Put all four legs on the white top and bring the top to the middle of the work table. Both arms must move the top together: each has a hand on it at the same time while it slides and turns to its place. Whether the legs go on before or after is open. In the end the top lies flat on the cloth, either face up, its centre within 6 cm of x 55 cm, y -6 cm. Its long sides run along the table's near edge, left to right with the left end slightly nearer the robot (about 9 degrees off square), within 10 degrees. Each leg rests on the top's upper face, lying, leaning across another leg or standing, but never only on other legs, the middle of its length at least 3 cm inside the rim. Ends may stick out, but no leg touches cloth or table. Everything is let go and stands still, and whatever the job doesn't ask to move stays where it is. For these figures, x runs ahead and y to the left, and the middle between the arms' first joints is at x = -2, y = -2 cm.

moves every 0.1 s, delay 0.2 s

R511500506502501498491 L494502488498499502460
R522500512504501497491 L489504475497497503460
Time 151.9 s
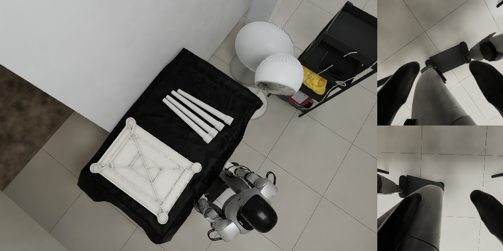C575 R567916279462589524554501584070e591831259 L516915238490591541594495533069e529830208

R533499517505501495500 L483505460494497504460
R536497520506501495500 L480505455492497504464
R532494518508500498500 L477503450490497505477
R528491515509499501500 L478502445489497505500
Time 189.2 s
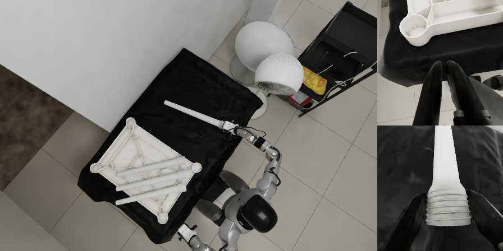C575 R542839339432561541535478591049e604797292 L485847200447568550571503571000e546802156

R439505456501482499490
R440506457501482499490
R441506458502482499490
R441506458502482499490
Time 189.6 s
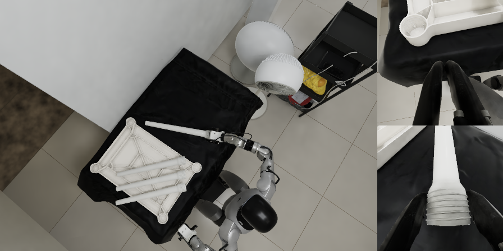C575 R521839325423559526516479596049e594800293 L485847200447568550571503571000e546802156

R440506459502483500490
R448511465503485499490
R456516472503487497490
R476523487504492495490
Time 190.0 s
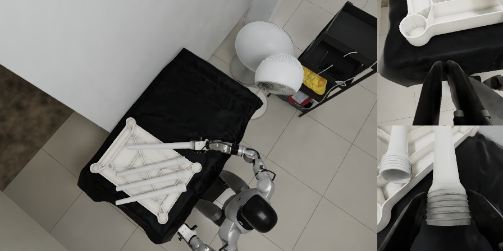C575 R495841306418557506493479598049e575802289 L485847200447568550571503571000e546802156

R492526497504496494490
R501518504504499495514
R501507501503498497512
R499501499503498499509
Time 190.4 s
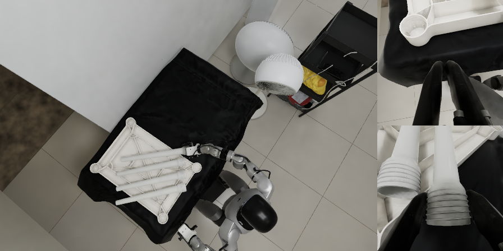C575 R489848303421561502487479597051e564803282 L485847200447568550571503571000e546802156

R500503497502498498500
R500503497502498498500
R500503496502498498500
R500502497502498498500
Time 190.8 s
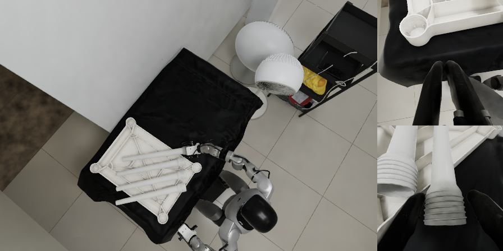C575 R489848304420560503487478597060e563803281 L485847200447568550571503571000e546802156

R500501498
hold
hold
hold
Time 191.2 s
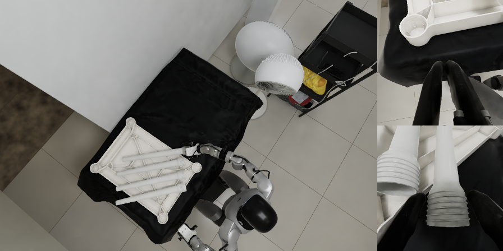C575 R489848303421561502484476596060e563803282 L485847200447568550571503571000e546802156

R500488498 L499500507
R500475496 L498499513
R506465485498497498500 L498499522501500499500
R511463472495494496500 L498499527
R524477458492488492487 L497499533501499498500
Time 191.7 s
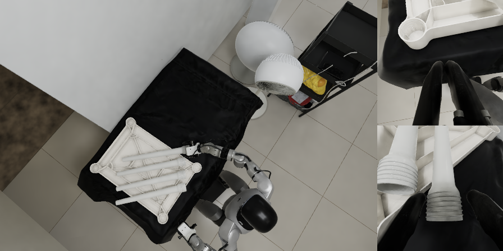C575 R490842303422563503484475595060e567800286 L483847204446568550570503571000e543805157

R532492448490484490487 L498499536500498497500
R537500444489482488483 L499500533500499497500
R539503444489482487489 L501501530499500496500
R534503452491485489489 L501502523499500497500
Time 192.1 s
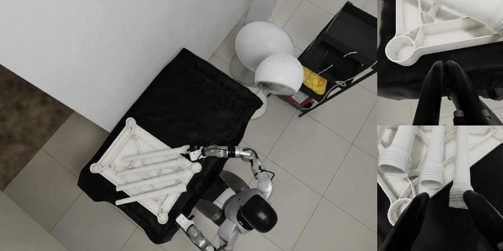C575 R501837289431571486466485593043e575796291 L481845216446567551569501572000e536811161

R529502459492487491493 L501502520
R520501471494491494494 L502502513
R514500481495495496500 L501502510
R506499491496498498500 L502502505
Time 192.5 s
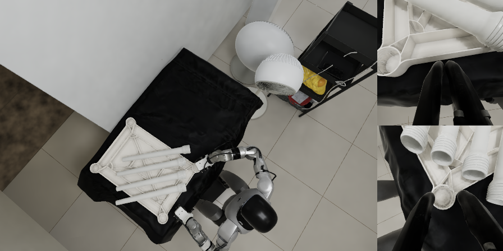C575 R510838276442577472452496587031e579795293 L480845223446568550569501573000e531815166

R502499496497500499500 L501501504
R500499499 L501500503
R499498499 L501500503
R499497499 L501500503
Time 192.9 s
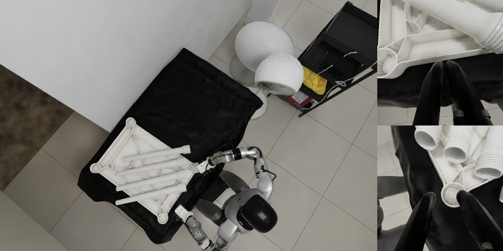C575 R513838273446578468448499586029e579794293 L481845224447569549569501573000e529816167

R499497499 L501500503
R499497499 L501500502
R499498500
hold
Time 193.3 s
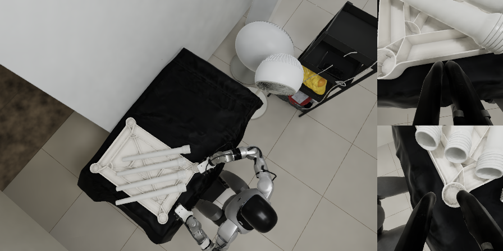C575 R513838273446578467449500586029e579794293 L481846224447569550569500572000e529816168

hold
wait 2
R499513499 L497509501500498499500
R497526497 L494518500500496499500
R496538497502499499500 L493524500499496499500
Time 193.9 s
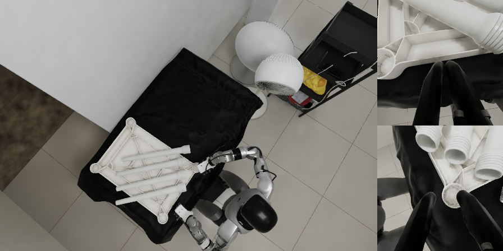C575 R513838272446577466449502586029e579796293 L481846225448569550569499572000e529817168

R495543499503499499500 L494525500
R497537502503500500500 L495521501
R499530503503500500500 L496518501
R500517503503499501500 L496509502
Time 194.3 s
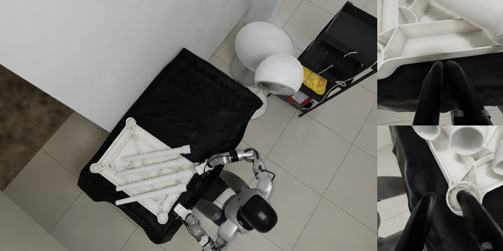C575 R512852270447577465449504586029e578802290 L479855225447571547566499575000e530819170

R500509501 L495504503
R501504501502499500471 L496500502
R501504500502499499471 L498500500
R503504499501499498485
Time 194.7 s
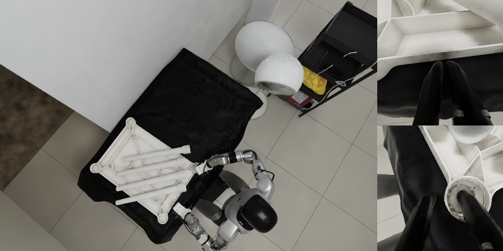C575 R511856271445577467449501586022e577804289 L478857226447570547566499575000e530819171

R503504498501499498487
R503504498500499498487
R503504498500499499487
R507503494500501499490 L495499501
R511503490500504499490 L492500503
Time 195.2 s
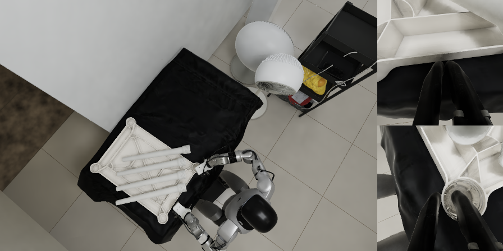C575 R511856271445577468449500586014e578804289 L478857226447570547566499575000e529820171

R515503485499506498490 L490500504
R517502484498508498490 L489498506
R518502482498509497490 L489496506502499501500
R518502480498510497490 L489495506504499501500
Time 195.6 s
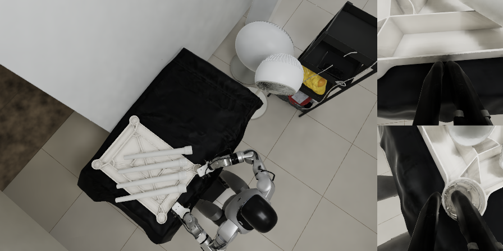C575 R513855269442577472453497588013e580806289 L476859226448572546566499575000e528820172

R517502479498511497490 L488494507505498501500
R516502479497511498490 L487493509505498501500
R514502478497511498490 L485493511506498501500
R512502478497511498490 L484492513506498501500
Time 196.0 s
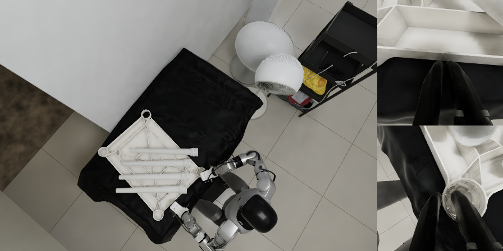C575 R517855262439577482468497595012e584811287 L474859227449572547565497576000e526820174

R510502478498512497490 L482492516506498501500
R509502478498512497490 L482492518507498501500
R507503479498512497490 L483493521507498500500
R505503480497512498491 L484494523506499500500
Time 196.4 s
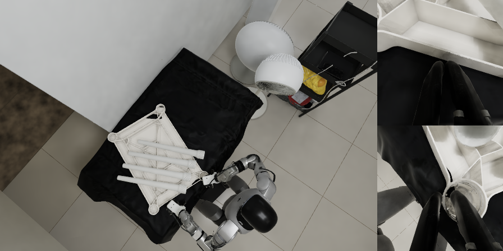C575 R519855257436577492484497599010e584817282 L469859231448571548563493577000e523821178

R503503481497511498491 L484495525506499500500
R501503481497511498491 L484495527506499500500
R499503482496510498491 L484494530506499500500
R497503484496511498492 L485494532506500499500
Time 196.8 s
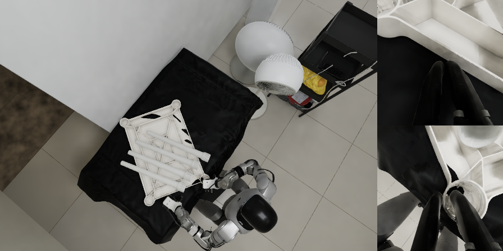C575 R519855253436577504501496600009e583823275 L464859237448570550561489579000e518822184

R495503486496510498492 L487494534507500499500
R494503487496510498492 L488494536507500500500
R493503490496509498493 L490494537507501500500
R492503491496509499493 L491494537506501499500
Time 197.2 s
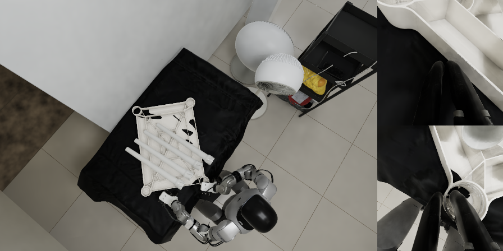C575 R516855251438577513516496599008e579826268 L458859245447568551558486580000e514822192

R491503494497509499493 L493494536506502499500
R491503495498508499494 L495495536506502499500
R492503496498507499494 L497495534505503500500
R493504497498505500494 L500495533504503499500
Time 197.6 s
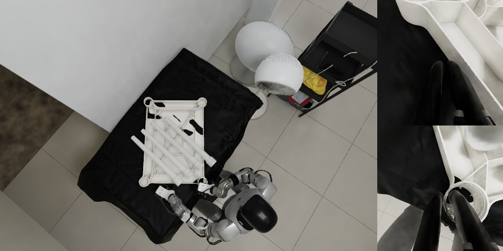C575 R512855250440577520528497596007e576827264 L454859254447567551556483581000e511820200

R496503496497502500494 L503495526504504499500
R499503495 L505495520504504499500
R501503500498495499494 L506495510504504500500
R502503506498492499494 L504495502503504500500
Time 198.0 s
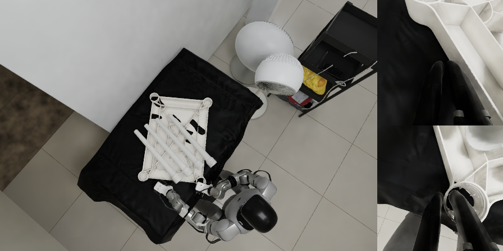C575 R510855251441577523534498594007e574826263 L452859258446567552556482581000e509819205

R502503505498493499494 L505494503502504500500
R502502503499497499493 L502495504
R502502503 L501495505
R502502503 L500495505
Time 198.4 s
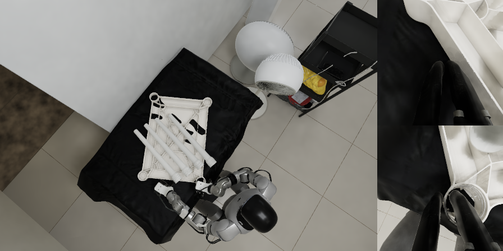C575 R510855251439578516526500596009e574826265 L453859258448566554558480579000e509819204

R502502503 L500495505
R502503503 L500495505
R502502503 L500495505
R502502503 L499495504
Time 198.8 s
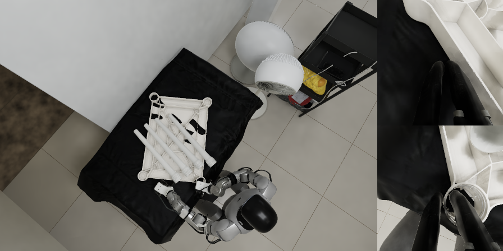C575 R510855251439578516526500597009e575826265 L454859258448566555558480579000e509819204

R502502503 L499497503
R502502502 L500497502
R502502502 L500498502
R502502502 L500498502
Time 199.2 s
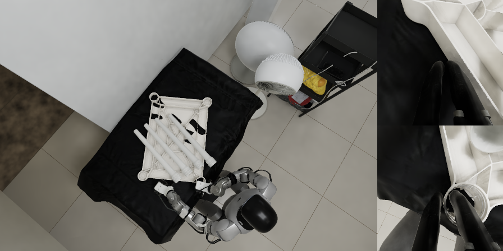C575 R510855251439578516526501597009e575826265 L453858258448566555558481579000e509819204

R502502502 L500499502
R502502502 L500499502
R502502502 L500499502
R502502501
R502502501
R502502501
R501501500500500500514 L500500498
R500500500500500500510 L500500496
R499498500500500500518 L499498491
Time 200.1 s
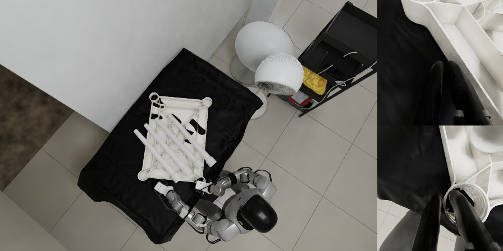C575 R510856251439578516526500597010e575826266 L453858258448566555559480579000e509819204

R498494497499500501511 L499497486
R497481496500496505506 L500491479495502500500
R496468496500493509500 L501486473492505500500
R496448495500487515500 L513480467489509501500
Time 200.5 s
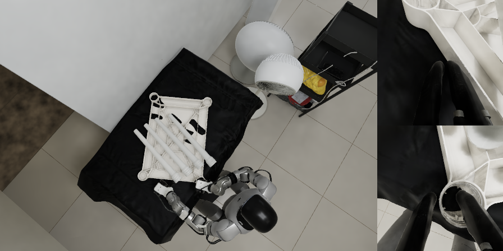C575 R511855253440578517525498597029e575825267 L453855256449564557561480577000e509819200

R496437495501484518500 L524479463488512502500
R500446513500490516500 L539484466489513502500
R503460532498498512500 L546489471491512503500
R506478549497506507492 L552493477494511503514
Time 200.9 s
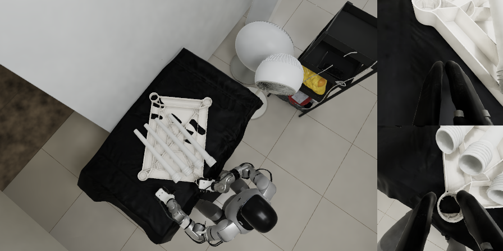C575 R510838255426567509511498599029e577822274 L460848245455570556572491569000e510817189

R505485554496510505492 L551493479494511504506
R505491559496513504490 L552494485495511504505
R505492561496514503494 L553497489496511503500
R505492563497514504492 L553499495497511502513
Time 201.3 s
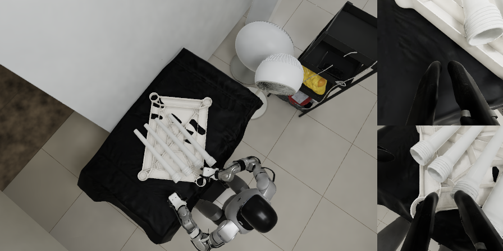C575 R515835275426565516522501597019e585817282 L480846240463571559583496556005e517819179

R505493565498515503494 L553501499497511502511
R505492567498515504494 L553503506496511501513e511503496
R505493568498515503500 L554506510496511500508e506506504
R504494569498516503500 L550507520495510499507
